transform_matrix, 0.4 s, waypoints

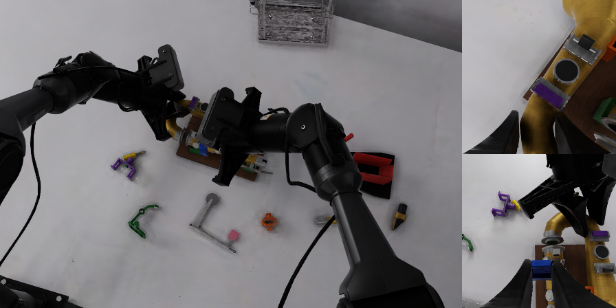R 366 92 151, 1 71 -70, 100 1 3, 13. L 442 184 62, 36 -49 -79, -82 -57 -1, 28. Camera 91 -45 899, 32 12 -94, 34 -94 0
right matrix: -0.029 0.999 0.014 0.366 0.701 0.010 0.714 0.092 0.713 0.030 -0.700 0.151; gripper: 0.013
left matrix: 0.450 -0.818 0.358 0.442 -0.655 -0.575 -0.491 0.184 0.607 -0.014 -0.794 0.062; gripper: 0.028

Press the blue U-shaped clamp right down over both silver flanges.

right matrix: -0.021 1.000 0.001 0.380 0.624 0.012 0.781 0.120 0.781 0.017 -0.624 0.142; gripper: 0.000
left matrix: 0.451 -0.817 0.359 0.442 -0.655 -0.576 -0.489 0.184 0.607 -0.014 -0.795 0.062; gripper: 0.000
